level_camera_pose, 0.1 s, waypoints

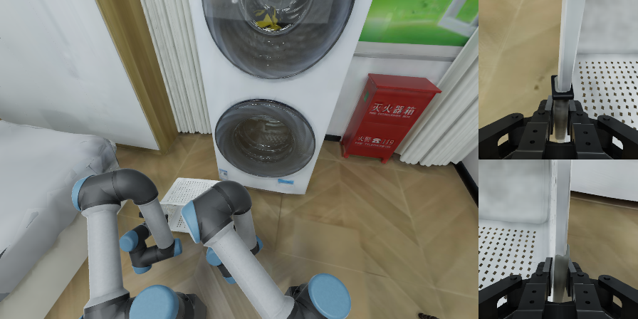R -105 1066 526, 7 59 80, 100 -5 -5, 12. L -453 1074 566, 17 64 75, 98 -4 -20, 11. Camera 1231, -2 73 68, 100 3 0
R474767381507559580600495495012 L387768392517564575598496480011

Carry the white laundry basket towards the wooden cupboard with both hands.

R470771381506561579600495496000 L383772393518565574598496480000
